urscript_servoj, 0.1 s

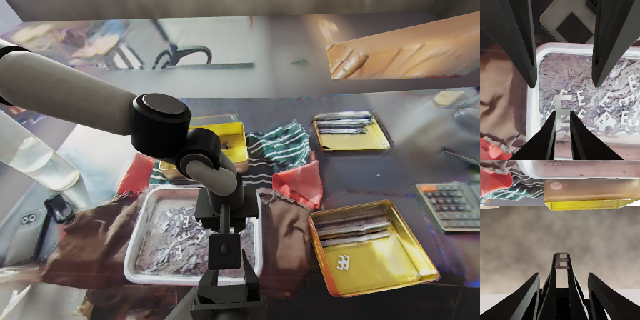R joints -67 38 -126 -119 -133 30 -48, 305 56 211, 65 65 -38, -71 71 1, 43. L joints -59 63 -78 -124 -10 3 -66, 340 89 204, -20 -21 -96, -70 71 -1, 12. Torso joints 720. Base. Camera 280 -4 590, 42 41 -81, 67 -74 -3
servoj([-1.1728, 0.6603, -2.2002, -2.0732, -2.3157, 0.5240, -0.8435]) # right
rq_move(133) # right
servoj([-1.0385, 1.0967, -1.3552, -2.1611, -0.1705, 0.0510, -1.1515]) # left
rq_move(220) # left
set_torso([0.720])
set_base([0.000, 0.000, 0.0000])

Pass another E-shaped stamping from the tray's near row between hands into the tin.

servoj([-1.1739, 0.6603, -2.2003, -2.0731, -2.3148, 0.5245, -0.8435]) # right
rq_move(130) # right
servoj([-1.0418, 1.0980, -1.3604, -2.1690, -0.1681, 0.0631, -1.1515]) # left
rq_move(229) # left
set_base([0.000, 0.000, -0.0007])
